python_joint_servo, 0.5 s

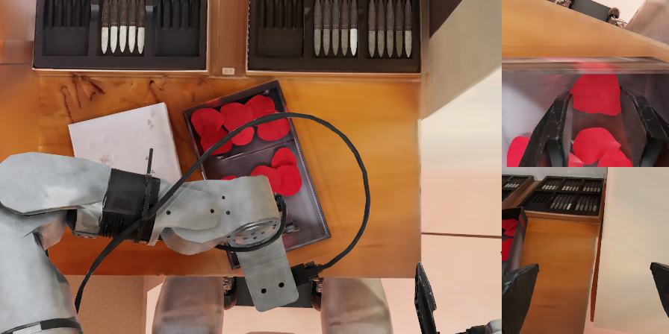R joints 64 -20 0 -30 21 -24 17, 119 -199 121, 94 15 -31, 15 -99 -2, 82. L joints -70 34 -97 -22 13 22 -66, 143 15 18, -18 -6 -98, -33 94 0, 31. Camera 160 8 709, 10 3 -99, 2 -100 -2
right.servo_j([1.123, -0.345, -0.003, -0.526, 0.358, -0.423, 0.305])
right.gripper.move(0.082)
left.servo_j([-1.222, 0.596, -1.695, -0.380, 0.228, 0.386, -1.158])
left.gripper.move(0.031)

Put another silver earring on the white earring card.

left.servo_j([-1.260, 0.618, -1.657, -0.438, 0.188, 0.406, -1.204])
left.gripper.move(0.029)
